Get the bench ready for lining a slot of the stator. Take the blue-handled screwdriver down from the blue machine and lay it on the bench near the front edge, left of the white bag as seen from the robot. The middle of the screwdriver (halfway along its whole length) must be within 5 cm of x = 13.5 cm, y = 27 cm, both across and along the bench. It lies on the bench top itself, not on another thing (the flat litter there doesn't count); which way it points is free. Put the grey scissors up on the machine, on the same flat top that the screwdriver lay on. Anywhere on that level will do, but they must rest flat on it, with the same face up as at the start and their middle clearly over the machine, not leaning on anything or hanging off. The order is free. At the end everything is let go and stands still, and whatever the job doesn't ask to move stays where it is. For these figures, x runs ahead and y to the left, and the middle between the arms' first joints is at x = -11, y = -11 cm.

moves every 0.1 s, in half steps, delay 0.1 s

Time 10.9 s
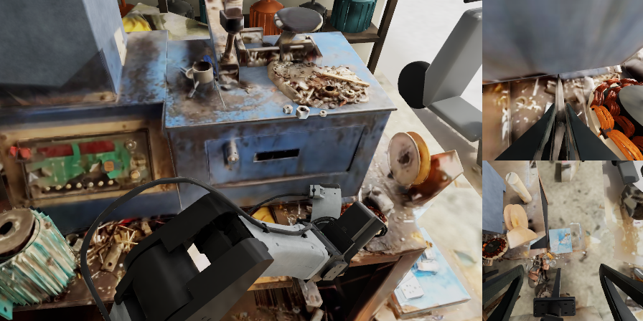C546 R643583354494587548599500512098 L544655355510561578599492493015

L497528486491504501486
L497528486491504501487
L495528485490504503490
L495528485490504503490
L504486501503500493490
L511444515516496480490
L512442492513492483490
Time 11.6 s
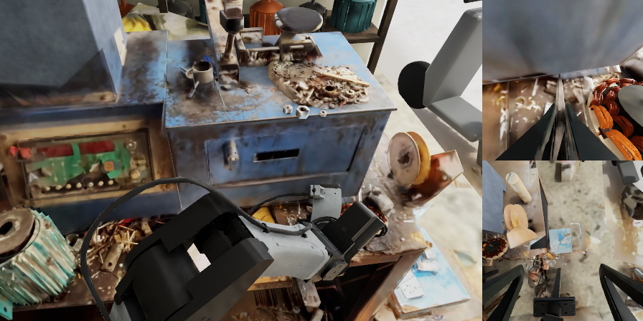C546 R643583354494587548599500512098 L545655355512561578599490492014

L501444464507488492490
L498442444506484496490
L499432440508482490490
L488416442509480488490
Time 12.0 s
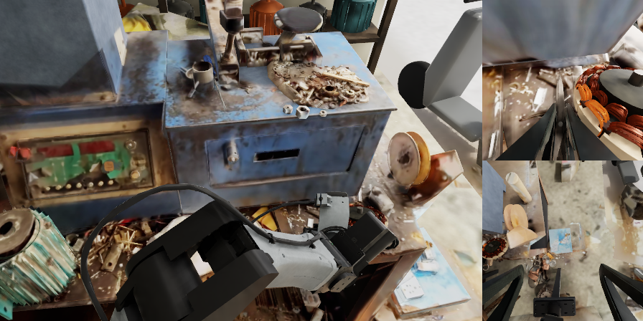C546 R643583354494587548599500512098 L547655347512563577599491492014

L474402445509478488490
L450368468514478486490
L434340488517480483490
L444362507517482483490
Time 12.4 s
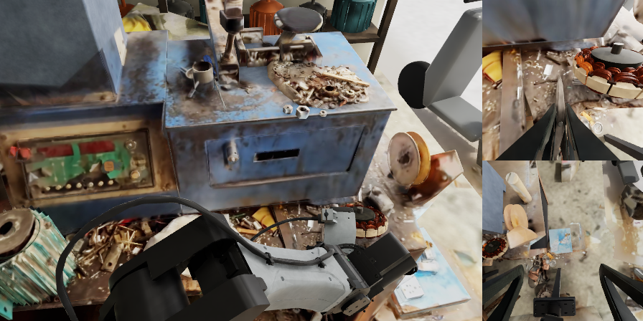C546 R643583354494587548599500512098 L544649336507566575600494495014

L438362511518484486490
L419372510514484492490
L398362509512484496490
L428376515517486489490
